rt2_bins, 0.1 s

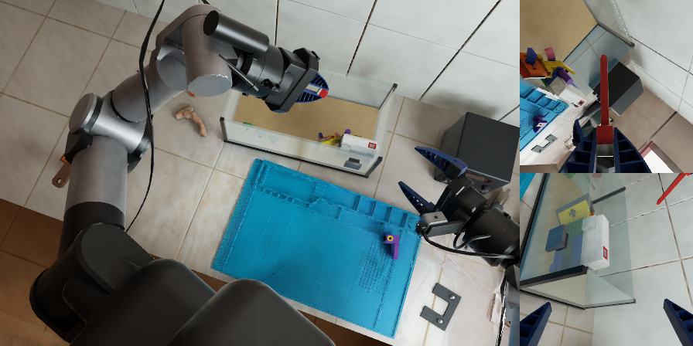R 526 -71 179, 20 92 -33, 42 22 88, 99. L 490 159 292, 53 -49 -70, 79 -3 62, 13. Camera 127 12 1055, 21 17 -96, 64 -77 0

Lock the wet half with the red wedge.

0 128 128 128 128 128 128 9 134 112 124 113 147 138 255
